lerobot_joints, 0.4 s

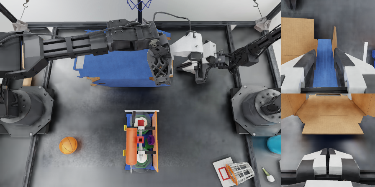R joints -59 23 60 -58 -59 4, 193 -166 17, 7 89 -45, 100 -6 2, 0. L joints 13 30 -24 -4 68 13, 116 -84 148, 0 -28 -96, -100 -2 1, 25. Camera -127 0 688, 29 1 -96, 0 -100 -1
{"right_j1.pos": -59.4, "right_j2.pos": 22.8, "right_j3.pos": 60.1, "right_j4.pos": -57.7, "right_j5.pos": -58.9, "right_j6.pos": 4.4, "right_grip.pos": 0, "left_j1.pos": 13.4, "left_j2.pos": 30.2, "left_j3.pos": -24.2, "left_j4.pos": -4.1, "left_j5.pos": 68.0, "left_j6.pos": 13.3, "left_grip.pos": 30}

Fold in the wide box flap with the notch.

{"right_j1.pos": -53.9, "right_j2.pos": 23.5, "right_j3.pos": 55.7, "right_j4.pos": -53.6, "right_j5.pos": -56.1, "right_j6.pos": 7.3, "right_grip.pos": 0, "left_j1.pos": 13.2, "left_j2.pos": 30.8, "left_j3.pos": -23.9, "left_j4.pos": -4.0, "left_j5.pos": 67.0, "left_j6.pos": 13.3, "left_grip.pos": 14}
